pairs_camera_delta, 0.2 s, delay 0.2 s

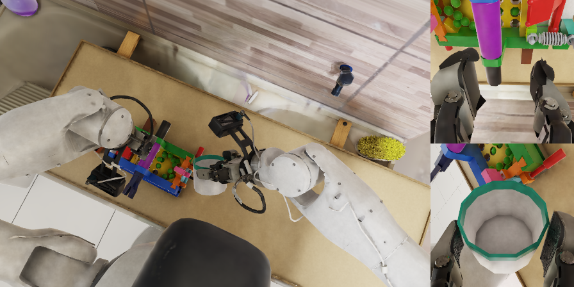R -7 55 886, -67 3 74, 71 -28 65, 77. L -176 -2 896, 10 18 98, -88 -44 17, 45. Camera 1060, 0 -21 -98

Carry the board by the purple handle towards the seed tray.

R: position x=+8 y=+5 z=+16 rotation rx=+2.6 ry=-0.7 rz=-0.9 grip=-41 | L: position x=+10 y=+13 z=+9 rotation rx=-1.4 ry=-3.6 rz=+0.6 grip=+1
